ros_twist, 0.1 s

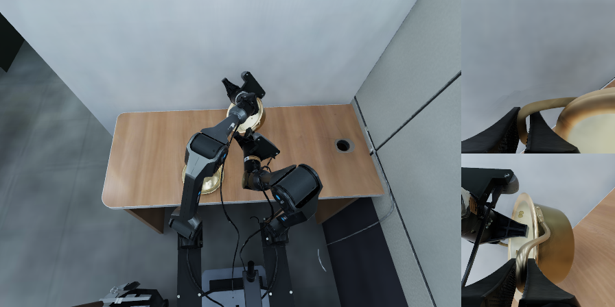R 331 -80 150, 98 -6 -19, -18 -68 -71, 11. L 523 -25 150, 77 20 -60, -38 -62 -69, 11. Camera -171 11 931, 47 -1 -88, -4 -100 -1

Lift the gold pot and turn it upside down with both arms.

right_twist: {linear: {x: 0.001, y: -0.057, z: 0.084}, angular: {x: -1.01, y: -0.12, z: -0.04}}
right_gripper: {position: 0.000}
left_twist: {linear: {x: 0.002, y: -0.068, z: 0.051}, angular: {x: -1.00, y: -0.11, z: -0.03}}
left_gripper: {position: 0.000}
